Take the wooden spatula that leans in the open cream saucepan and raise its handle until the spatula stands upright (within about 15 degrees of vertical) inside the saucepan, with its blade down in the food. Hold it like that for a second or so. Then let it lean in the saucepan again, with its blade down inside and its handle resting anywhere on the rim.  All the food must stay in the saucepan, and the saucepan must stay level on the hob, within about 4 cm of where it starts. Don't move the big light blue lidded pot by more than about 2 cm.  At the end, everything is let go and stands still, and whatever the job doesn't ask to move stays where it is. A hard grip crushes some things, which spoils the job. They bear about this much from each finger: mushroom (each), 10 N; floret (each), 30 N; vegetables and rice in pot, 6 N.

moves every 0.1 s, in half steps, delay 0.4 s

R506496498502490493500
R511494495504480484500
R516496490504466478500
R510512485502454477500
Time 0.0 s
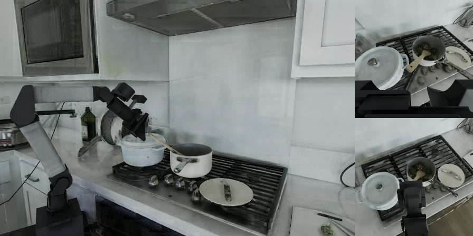C509 R461562473561567543557501418074

R507530486498446478500
R504536493498442478500
R501534498500438475500
R500530500503438472500
R500530500503436472500
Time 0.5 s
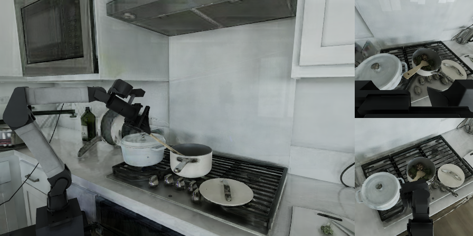C509 R468554471565550557568493427074

R498532501503436472500
R501536502505436474500
R501544504506436476500
R503542503507436473500
R504534501509436471500
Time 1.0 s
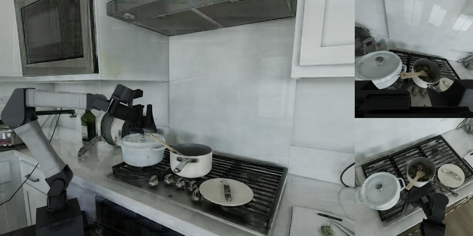C509 R474552469554534577584475452074

R502522501509446471500
R505502503510454468500
R502488506509468473500
R503490505506482478500
R502496501505490488500
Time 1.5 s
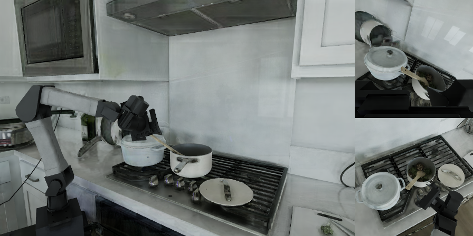C509 R477558467528525593592465482074

R502504499503496497500
R501506498
R501510498
R503512497
R501510498
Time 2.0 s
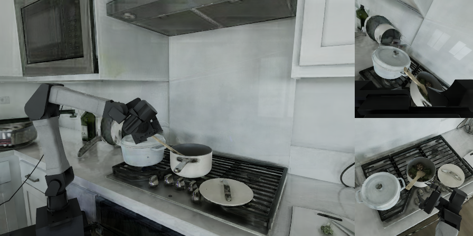C509 R477556468519519596588453492074

R501508498
R500504500
R498504501
R498504501
R498504501
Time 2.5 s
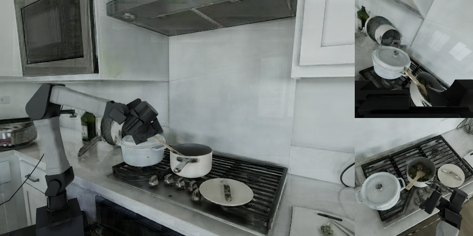C509 R477556468518518597588454492074

R501510512499496490490
R504516524499494480490
R499532534499492471500
R491544542499490471500
R488542540499490471500
R490538538498490469500
R494536539497492474500
R496538540496494478500
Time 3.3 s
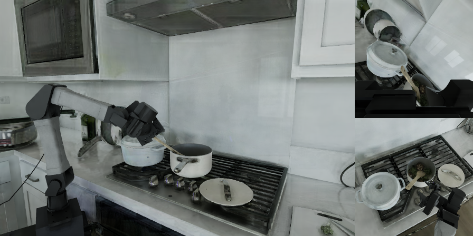C509 R481558472517513598575434496064

R499538550495498491500
R501538558
R503534557496504507500
R503536549495506512500
R501534529495508514500
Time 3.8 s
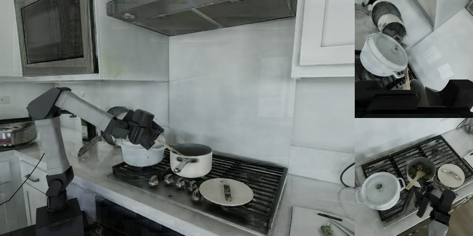C509 R481560481513509599559419500064

R502526514497508511500
R501520504498506509500
R497520503498504509500
R495520503498504509500
R495520503498504509500
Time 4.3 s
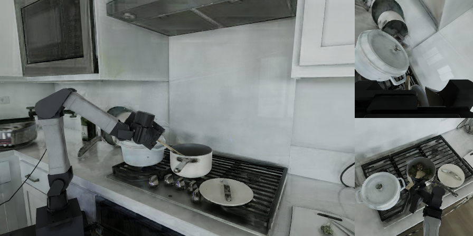C509 R482562489513510599559419501064

R495518503498502507500
R497512503
R498506501
R498506501
R498504501
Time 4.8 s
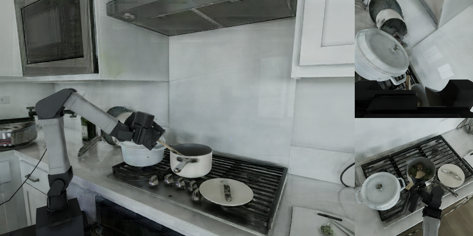C509 R482564489515511598561421500064

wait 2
R496504501501500502484
R496506499500500500484
R494508500500500500479
R496502499501500498489
R498496501501500496461
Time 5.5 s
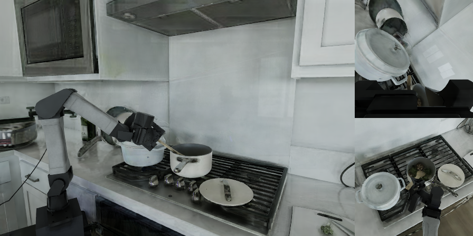C509 R481564489515512598562421500052

R500494500501500496476
R502490499501500496484
R500492500501500498495
R500492500501500498495
R500492500501500498495
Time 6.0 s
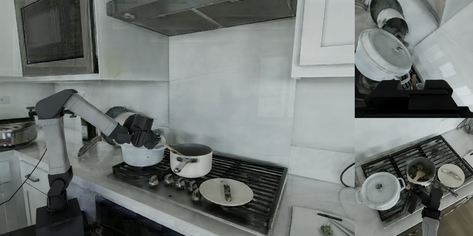C509 R480567489515512598563422500006

R507482504501502504495
R514470507501504512495
R533444514500508525495
R550422518502512537495
R565416520505516542495
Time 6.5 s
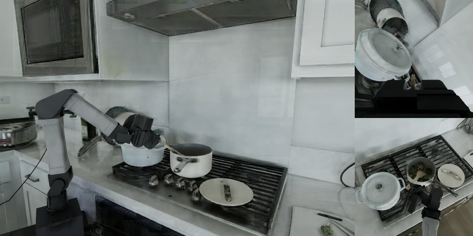C509 R481567489515513598563423500006

R573420516505518542495
R578426512508518544495
R579428508508518544495
R583436502508518544495
R584440498510518543495
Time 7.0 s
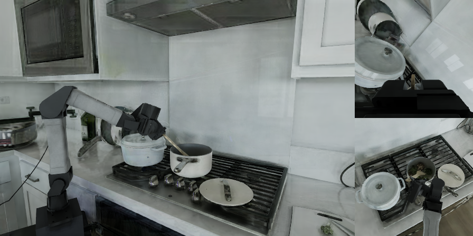C509 R490556492518517597581442495006

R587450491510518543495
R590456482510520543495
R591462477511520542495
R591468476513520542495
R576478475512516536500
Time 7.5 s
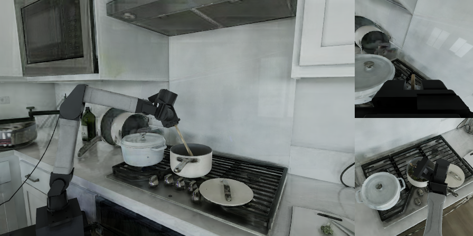C509 R503548495521519596593466487006

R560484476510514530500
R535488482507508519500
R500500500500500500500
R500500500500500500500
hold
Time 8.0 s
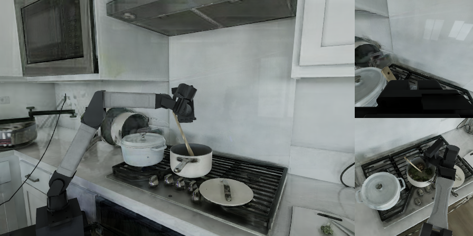C509 R520546492526521594597494475000

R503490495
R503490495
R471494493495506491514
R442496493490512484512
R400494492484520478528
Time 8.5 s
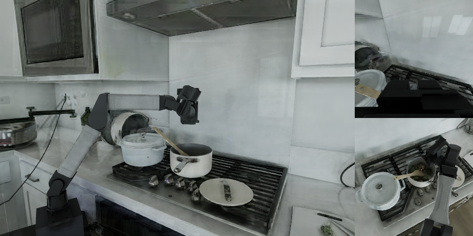C509 R521548491526521594596498474000

R380474491480524464514
R370472487476528459526
R377482481476532457515
R386504477473534460525
R391520473472536464516
R420518472475534467517
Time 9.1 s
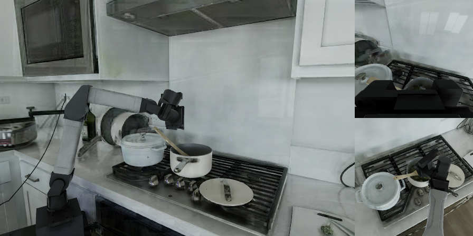C509 R496552491538527588592484465045

R445510471480532470506
R484498471488526478505
R503496474492518486500
R513492480495512491500
R507490488496506493500
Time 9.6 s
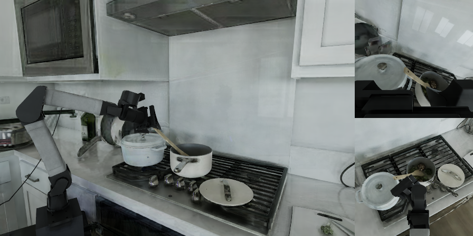C509 R472557491555531578582462457075

R504488491498504492500
R502488493498502492500
R501488496
R499492498
R500496500
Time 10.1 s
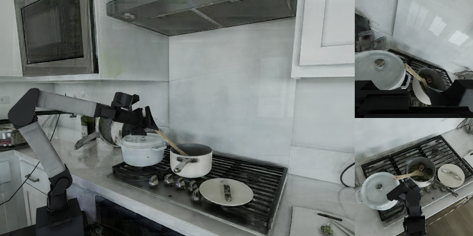C509 R473557488561531573578459453074

hold
hold
hold
R512504515496488486484
R525512531490476472484
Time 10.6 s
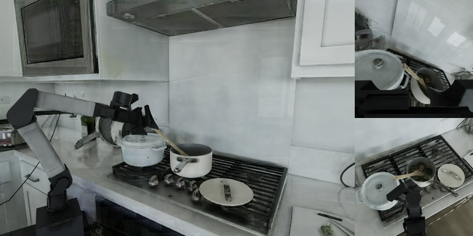C509 R473556488562530573577456453074

R534528541480464458500
R535552544471456454505
R531554547470456458500
R531546547473460462500
R530534550481472476500
R531526552489482489500
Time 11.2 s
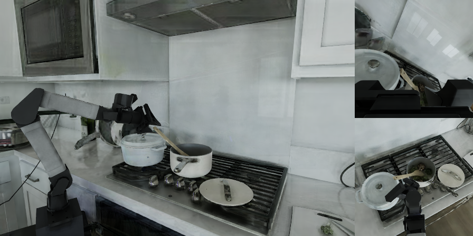C509 R478554494558519579570438465058

R531508552496490493500
R531486554502494491500
R523476539504496493500
R521480523
R518480514
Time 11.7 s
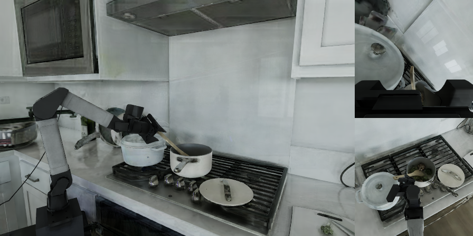C509 R484565502547524585565426484058

R518480512
R518480512
R517482510
R512486507
R507494504
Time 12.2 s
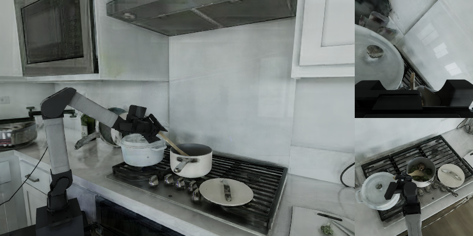C509 R485564506546522586564425485058

R504498501
hold
hold
hold
R498502501500500500484
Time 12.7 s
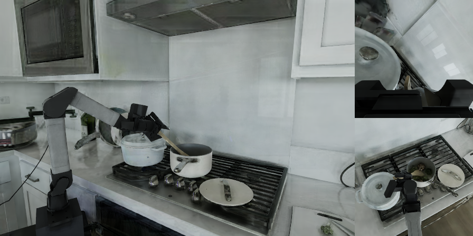C509 R486562507546521586563424485058

R496504501500500500484
R494506502500500500479
R492512502501500502489
R492514500499500502467
R492516500497500505482
R492518500497500505489
